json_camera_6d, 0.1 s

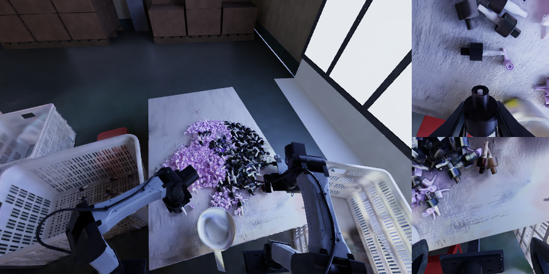R 296 210 669, 2 54 84, 100 1 -3, 98. L -112 300 717, 3 66 75, 80 -47 38, 28. Camera 856, -2 -67 -75
{"right": {"position": [0.296, 0.210, 0.669], "rotation": [0.024, -0.844, 0.535, 1.000, 0.011, -0.027], "gripper": 0.098}, "left": {"position": [-0.112, 0.300, 0.717], "rotation": [-0.605, -0.588, 0.537, 0.795, -0.470, 0.382], "gripper": 0.028}}

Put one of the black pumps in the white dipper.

{"right": {"position": [0.296, 0.210, 0.669], "rotation": [0.023, -0.844, 0.535, 1.000, 0.011, -0.027], "gripper": 0.098}, "left": {"position": [-0.042, 0.321, 0.702], "rotation": [-0.563, -0.610, 0.558, 0.827, -0.417, 0.378], "gripper": 0.000}}
